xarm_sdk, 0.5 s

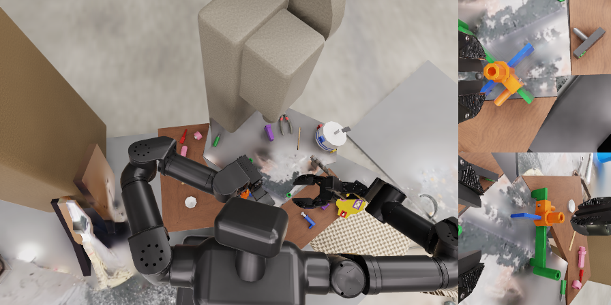R 288 -195 87, 6 82 -58, 100 -7 0, 55. L 279 7 131, 0 0 -100, -63 78 0, 10. Camera 20 58 1302, 32 1 -95, 6 -100 1
right.set_servo_cartesian([288.3, -195.3, 87.0, 179.8, -54.9, 86.1])
right.set_gripper_position(564)
left.set_servo_cartesian([279.0, 7.4, 131.2, 179.8, 0.2, -141.1])
left.set_gripper_position(101)

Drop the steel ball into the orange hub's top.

right.set_servo_cartesian([288.2, -195.2, 87.1, 179.8, -54.8, 86.1])
right.set_gripper_position(571)
left.set_servo_cartesian([279.7, 0.4, 120.0, 179.8, 0.2, -141.2])
left.set_gripper_position(0)
